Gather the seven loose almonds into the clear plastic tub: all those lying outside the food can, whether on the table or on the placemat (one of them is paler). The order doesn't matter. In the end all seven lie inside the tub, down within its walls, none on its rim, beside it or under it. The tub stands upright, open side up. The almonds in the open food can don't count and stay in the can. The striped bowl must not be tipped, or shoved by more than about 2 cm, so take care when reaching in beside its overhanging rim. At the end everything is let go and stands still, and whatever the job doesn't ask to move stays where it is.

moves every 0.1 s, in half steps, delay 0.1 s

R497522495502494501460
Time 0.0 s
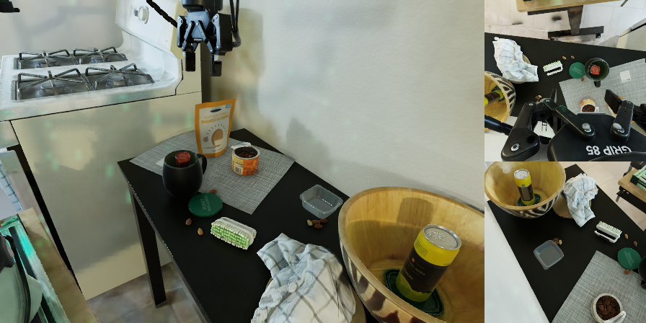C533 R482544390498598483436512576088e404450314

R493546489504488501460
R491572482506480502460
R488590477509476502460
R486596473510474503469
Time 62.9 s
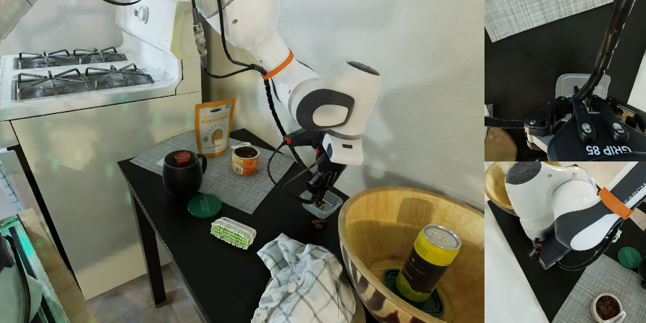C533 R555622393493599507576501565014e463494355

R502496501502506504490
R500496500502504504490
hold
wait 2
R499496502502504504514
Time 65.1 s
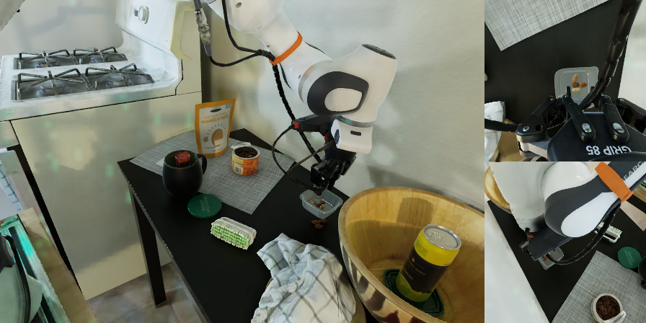C533 R557612392491599509584503554041e463491352

R473472433487546497500
R466492426488548495500
R467502425491550492500
R471506426495548490500
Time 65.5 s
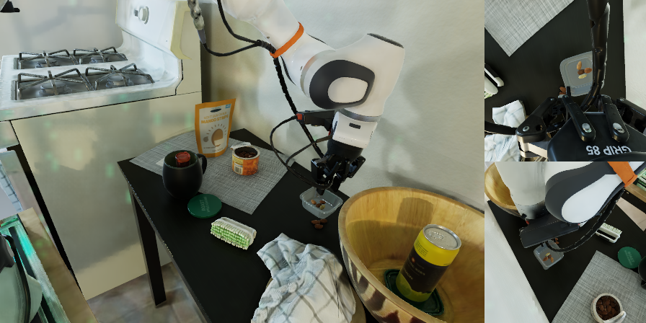C533 R556609384492599506594506533041e460487351

R473508430499546489500
R474514441502540488500
R476518451503532490500
R477512465502522491500
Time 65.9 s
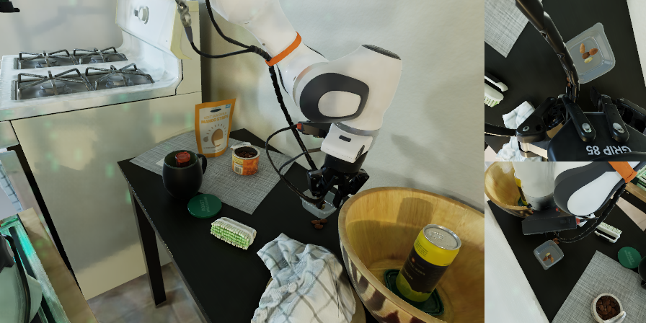C533 R554613375495600506599504512041e459484351

R481512479501514493500
R488510487501508493500
R491510492501506493500
R492512494501504493500
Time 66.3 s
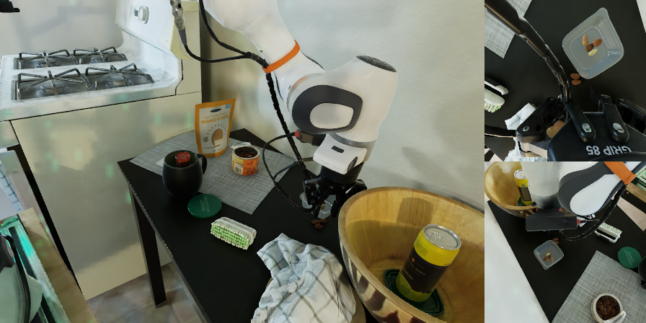C533 R552616372496600506600504505041e459484351

R494512495501504493500
R497514497501502493500
R498518499501502493500
R498520499501502493500
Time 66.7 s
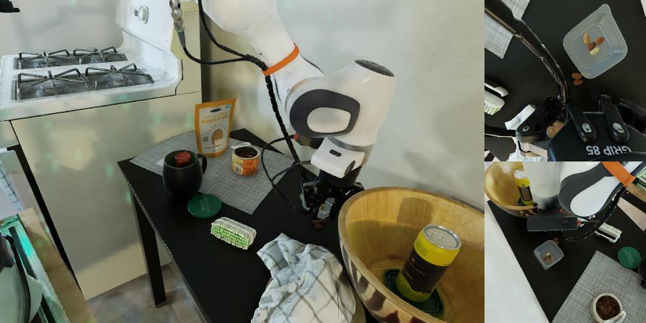C533 R552617372496600507600504504041e459484351

R500516497501500493500
R500510497501500493500
R503504497501500493500
R503500497501500493500
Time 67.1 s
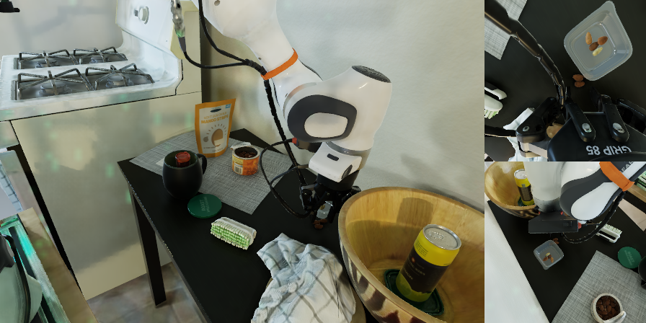C533 R551620372496600506600504503041e459485351

R503498497501500493500
R503498497501500493500
R503498497501500493500
R503498497501500493500
R500500497501500493500
R496500499
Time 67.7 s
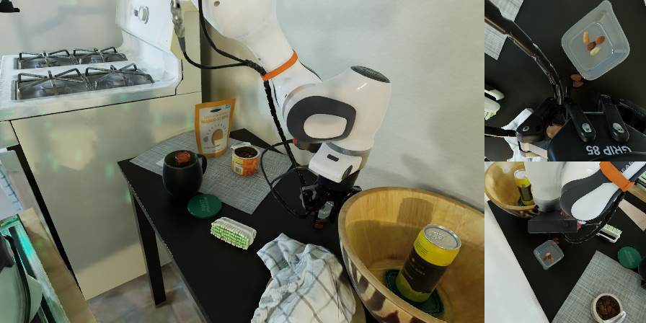C533 R552620372498600507600502503041e459485351

R493498499
R494494500
R494494500
R496492499
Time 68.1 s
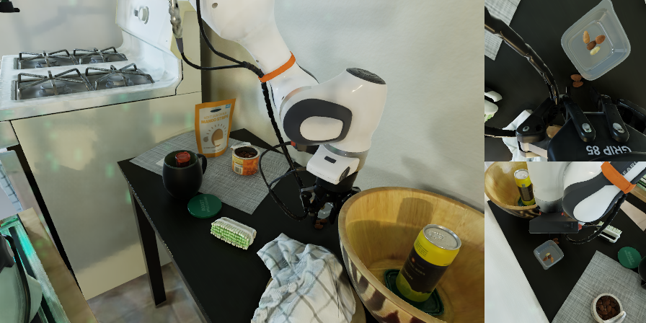C533 R552621372500600506600500502041e459485352

R496492499
R494504500
R493512499
R493516499
R494520500
R497522500
R500518500
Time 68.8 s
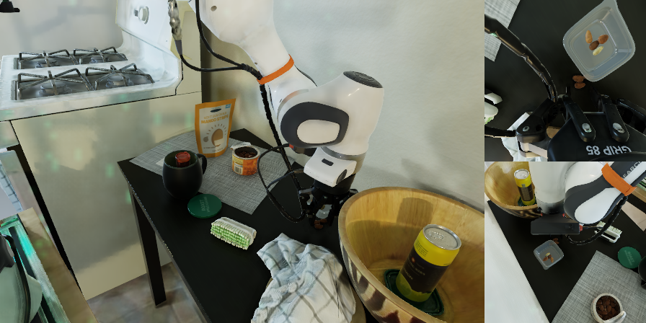C533 R551622372500600507600500502041e459486352

R502518501
R503516500
R504516501
R504516501
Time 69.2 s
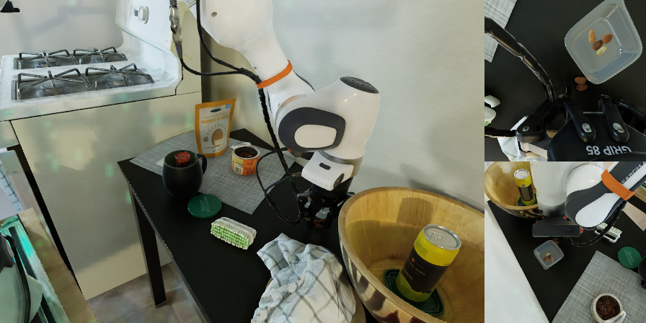C533 R551625372500600506600500502041e460487353

R506512500
R507508501
R507504501
R507502501
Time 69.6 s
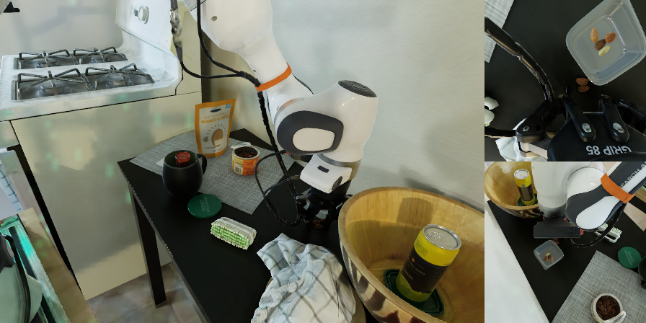C533 R550626372500600506600500502041e460488353

R509502502
R507502501
R507502501
R507502501
R507502501
R507502501
R507502501
R507502501
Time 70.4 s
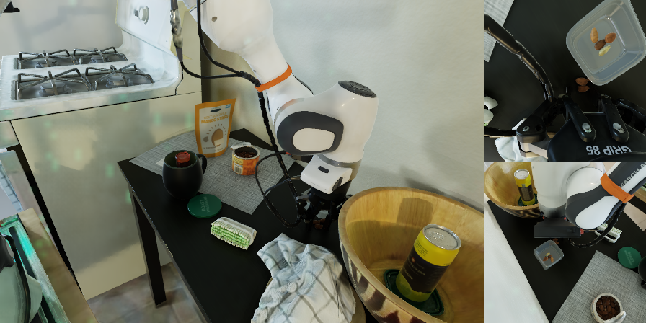C533 R551626372500600506600500502041e460488353

R506500502
R503500503
hold
hold
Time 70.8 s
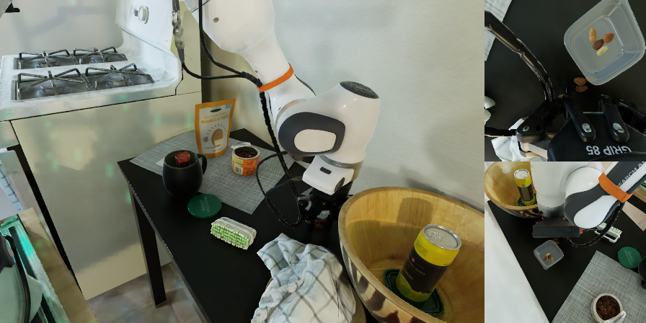C533 R551626372500600507600500503041e461488353

hold
R500500500502498501460
R500500500500498500460
R500500500500500500462
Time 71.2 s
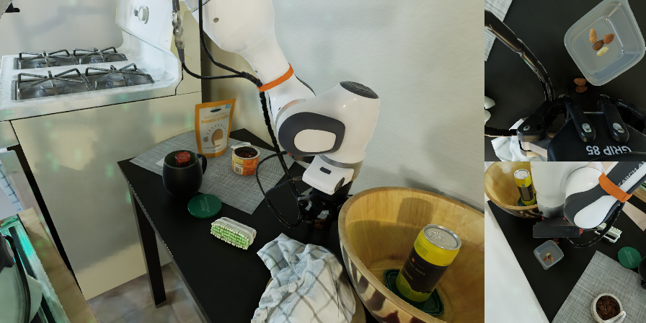C533 R551627372500600507600500504033e461488353

R500500500499500502472
R500500500499500502481
R500500500499500502481
R497500500499500502481
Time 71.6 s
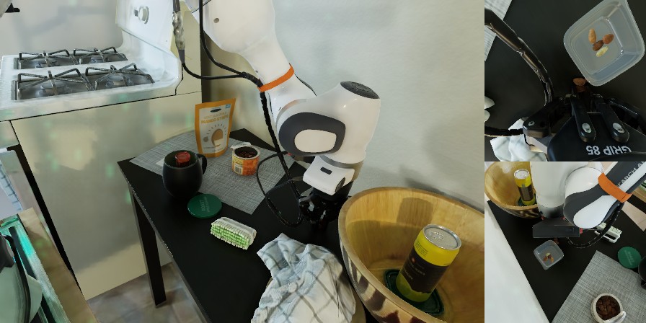C533 R552627372500600507600500504020e461488353

hold
hold
hold
hold
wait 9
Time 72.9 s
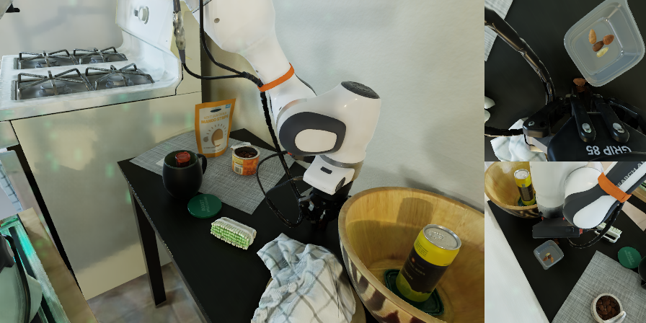C533 R552627372500600507600500504020e461488353

hold
R498482496
R500464494
R501434493
R501406493
R500400503500496497490
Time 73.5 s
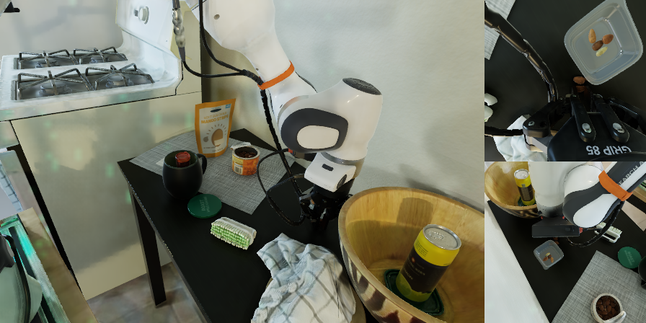C533 R552624372499600506600501504020e460487353

R495406512497492495490
R492430528491482492490
R489456541488474490490
R490476552482466487490
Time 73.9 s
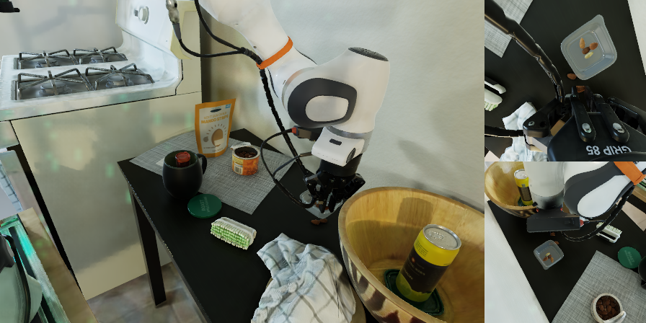C533 R553612374501600504599498511020e456482352

R498486558479462485490
R509488557477458483490
R523492556476458482490
R531498550477460483490
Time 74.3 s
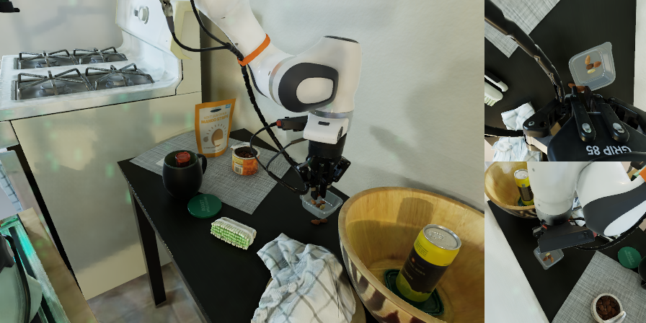C533 R551610383505600494595497530020e452482357

R535504543479464485490
R535518533482470487490
R536528523485474490490
R533536510491480492490
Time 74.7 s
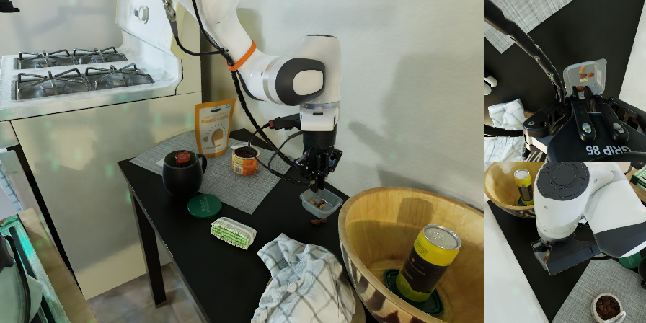C533 R552611390512598485589496546020e450486362

R531536503495486493490
R530532499498490493490
R530526499500490494490
R528518500501492493490
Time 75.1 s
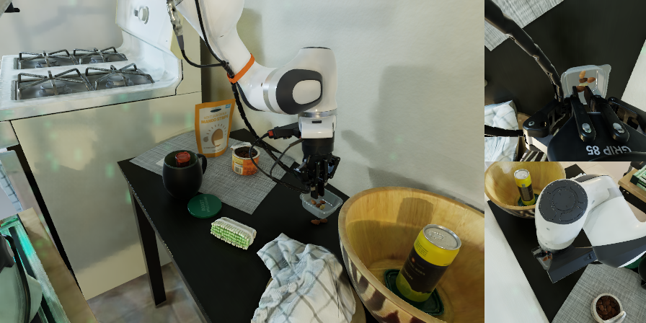C533 R554617390513597481587498549020e451491365

R527514502502492494490
R526514504502492494490
R524514502504492495490
R524516502504494495490
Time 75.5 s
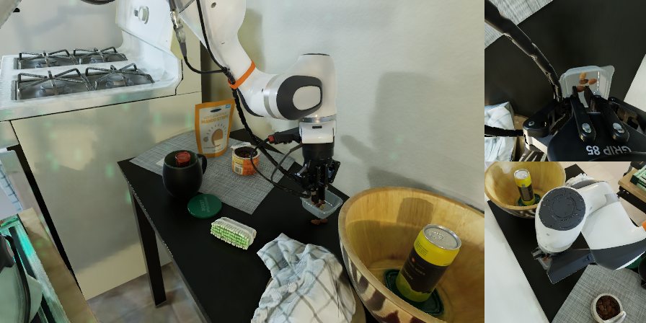C533 R554620390514597480587498550020e452493366

R523512504505494494490
R522508505507494495490
R519504508507494495490
R516500509505494497490
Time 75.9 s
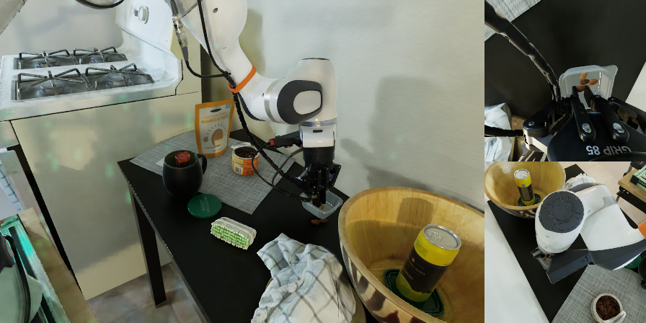C533 R555621389514597479586498550020e453494366

R518498510505494497490
R515498510505494497490
R516500509505494497490
R515500507505494497490
R515500507505494497490
R515500507505494497490
R515500507505494497490
R515500507505494497490
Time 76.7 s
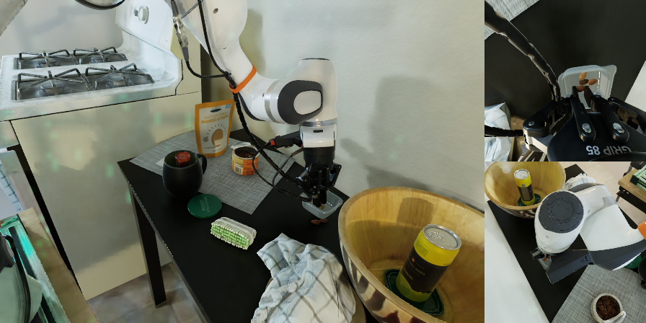C533 R556621389515597480586497551020e453495366

R512500508505496497490
R508502506504496498490
R502502507
R499502507
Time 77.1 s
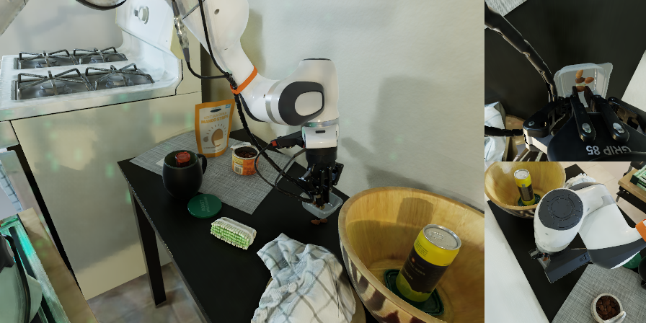C533 R558621389517597481585496552020e453495366

R498502506
R498502506
R499502504
hold
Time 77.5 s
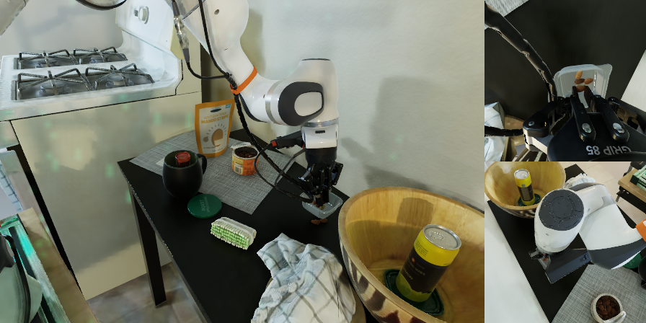C533 R558621390517597481585495553020e453495366

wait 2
R499500502503500500514
R499500502503500500509
R499500502502500501509
hold
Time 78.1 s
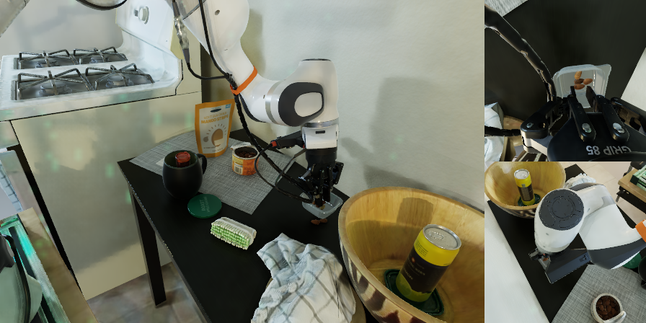C533 R558621390517597482585495553028e454495366

hold
hold
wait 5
R495478503502502501512
R489458507502504501512
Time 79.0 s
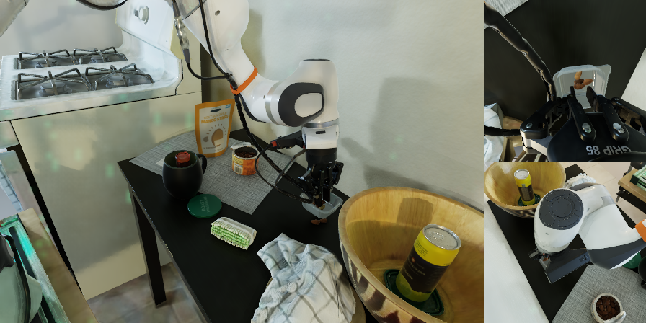C533 R558621390517597482585495553030e454495366

R485444506503512500509
R479436503506520500500
R471442494506534500500
R465452486508542499500
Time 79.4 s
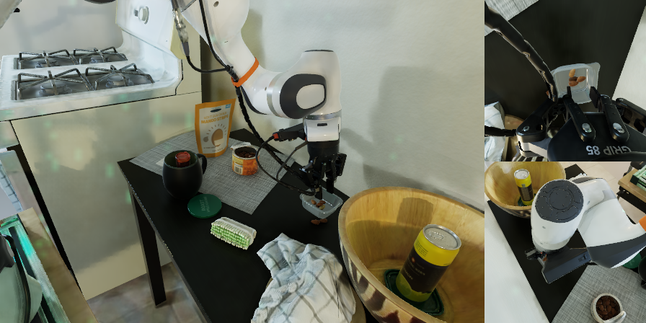C533 R559616392517597485587492549040e453492365

R458468478508550499500
R454478471510554498500
R450484466510556498500
R449486462510558498500
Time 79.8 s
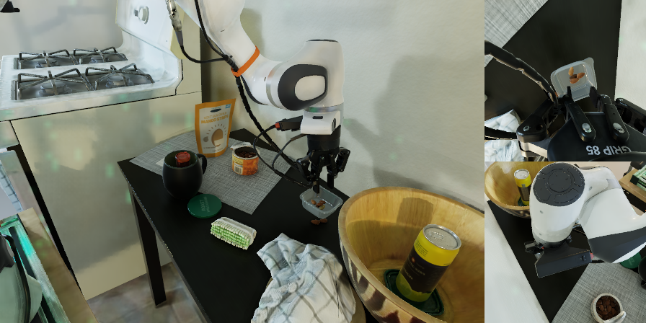C533 R556612391515598488595489529040e451489364

R448488459510558498500
R448490459511558496500
R452492457513558498500
R458494457515556497500
